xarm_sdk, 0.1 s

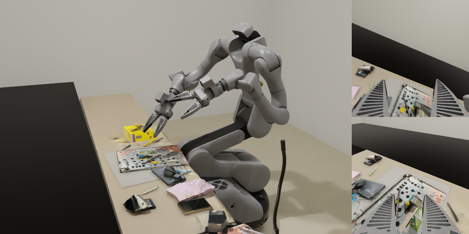R 559 65 142, 65 39 -65, 52 -86 1, 71. L 471 219 309, 93 -3 -36, 12 -92 37, 119. Camera 1010 1687 836, -32 -88 -34, -94 34 0
right.set_servo_cartesian([559.3, 65.4, 141.8, 179.5, -49.4, 31.6])
right.set_gripper_position(502)
left.set_servo_cartesian([470.6, 219.3, 309.2, 134.9, -59.0, 47.8])
left.set_gripper_position(840)

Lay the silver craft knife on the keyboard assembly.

right.set_servo_cartesian([549.1, 43.2, 154.6, 180.0, -51.8, 31.8])
right.set_gripper_position(509)
left.set_servo_cartesian([470.6, 219.1, 309.1, 134.9, -59.0, 47.7])
left.set_gripper_position(849)
